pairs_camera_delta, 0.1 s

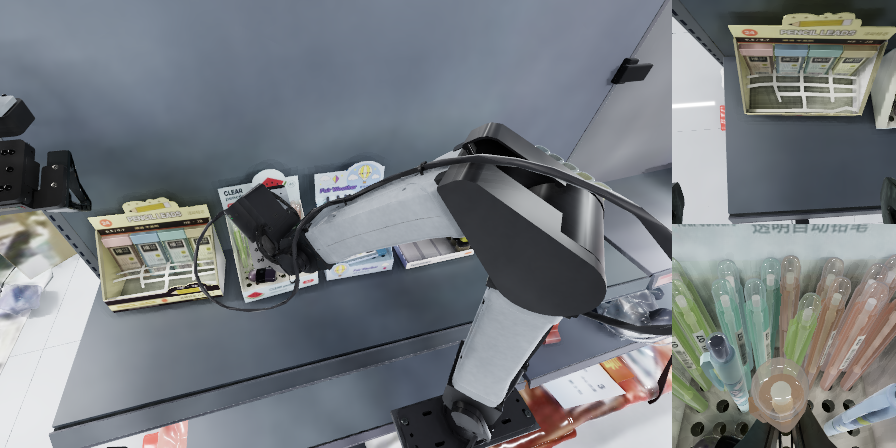R -119 29 618, -27 -6 96, 94 -22 25, 9. L -359 -19 373, -12 30 95, 97 -16 17, 98. Camera 562, 0 -72 -69

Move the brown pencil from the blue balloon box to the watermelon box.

R: position x=+0 y=+2 z=+1 rotation rx=-0.1 ry=+0.2 rz=-0.1 grip=-5 | L: position x=+0 y=+0 z=+0
